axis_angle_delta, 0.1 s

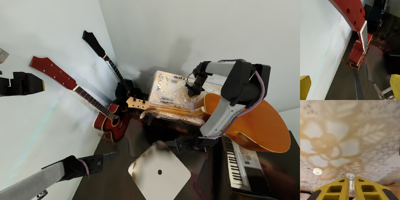R 302 -421 27, -29 -1 -96, 9 -100 -2, 5. L 275 361 309, 46 2 -89, 0 -100 -2, 94. Camera 50 -1 567, 44 -15 -88, -17 -98 9

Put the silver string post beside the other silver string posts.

right position: 4.2 3.3 2.6; rotation: 0.02 -0.78 0.63 6.7; gripper: 0.0
left position: 0.0 0.0 0.0; gripper: 9.4
